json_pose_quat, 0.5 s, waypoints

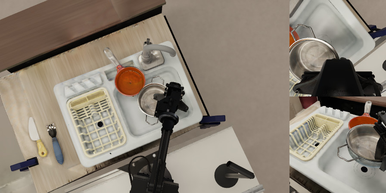R 177 -128 151, -4 3 -100, -73 -68 1, 9. Camera 30 12 1444, 15 -7 -99, -41 -91 0
{"arm": {"position": [0.177, -0.128, 0.151], "rotation": [0.007, -0.917, 0.399, 0.027], "gripper": 0.009}}

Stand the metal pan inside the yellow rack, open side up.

{"arm": {"position": [0.163, 0.031, 0.143], "rotation": [0.007, -0.902, 0.428, 0.057], "gripper": 0.000}}
